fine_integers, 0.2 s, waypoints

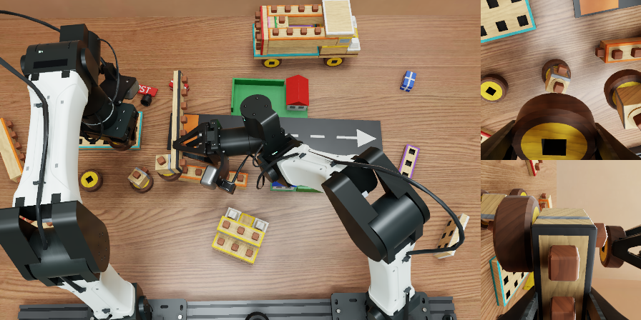R 325 151 141, -2 98 -18, 0 18 98, 31. L 331 263 189, -3 -9 -100, -26 -96 9, 51. Camera 18 44 908, 34 -2 -94, -3 -100 1
32482,15135,14083,166,-24057,-20013,3096,33062,26298,18883,30214,-4006,-215,5066

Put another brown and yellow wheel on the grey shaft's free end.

32485,15138,14088,149,-24072,-20020,1772,30254,23311,20569,30076,-2069,-206,3772
